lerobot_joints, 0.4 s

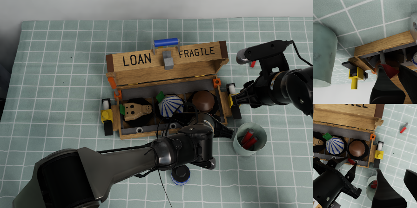R joints 22 76 -63 -1 57 -2, 298 -194 200, 40 13 -91, 32 -95 1, 36. L joints -66 118 -81 40 39 104, 283 -99 68, 53 -18 -83, 34 94 1, 28. Camera 3 0 849, 38 3 -93, 0 -100 -3
{"right_j1.pos": 22.1, "right_j2.pos": 75.6, "right_j3.pos": -63.3, "right_j4.pos": -1.2, "right_j5.pos": 56.9, "right_j6.pos": -2.4, "right_grip.pos": 36, "left_j1.pos": -65.8, "left_j2.pos": 117.6, "left_j3.pos": -81.2, "left_j4.pos": 40.0, "left_j5.pos": 39.0, "left_j6.pos": 104.3, "left_grip.pos": 28}

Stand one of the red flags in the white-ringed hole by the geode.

{"right_j1.pos": 22.1, "right_j2.pos": 75.6, "right_j3.pos": -63.3, "right_j4.pos": -1.2, "right_j5.pos": 56.9, "right_j6.pos": -2.4, "right_grip.pos": 37, "left_j1.pos": -65.7, "left_j2.pos": 118.4, "left_j3.pos": -79.2, "left_j4.pos": 42.3, "left_j5.pos": 37.2, "left_j6.pos": 101.8, "left_grip.pos": 23}
